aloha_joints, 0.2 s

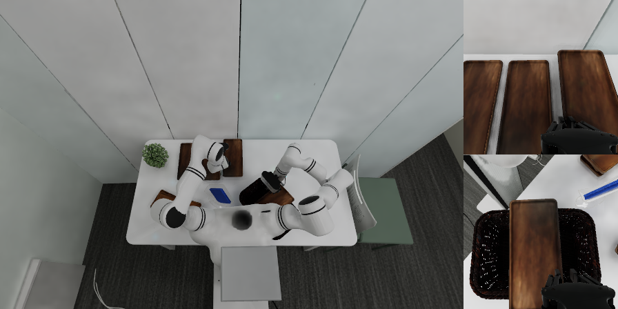R joints 36 90 -113 -110 -111 -103 113, 216 -157 141, -13 17 -98, 80 60 0, 17. L joints -113 -108 41 -79 -48 14 21, 404 85 57, 42 0 -91, -1 -100 0, 6. Camera -186 23 1305, 46 1 -89, -1 -100 -2
[-1.972, -1.893, 0.724, -1.381, -0.840, 0.253, 0.375, 0.09, 0.627, 1.564, -1.966, -1.922, -1.938, -1.799, 1.976, 0.28]

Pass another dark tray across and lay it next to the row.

[-1.973, -1.930, 0.751, -1.362, -0.806, 0.242, 0.302, 0.00, 0.627, 1.565, -1.967, -1.922, -1.939, -1.799, 1.976, 0.28]
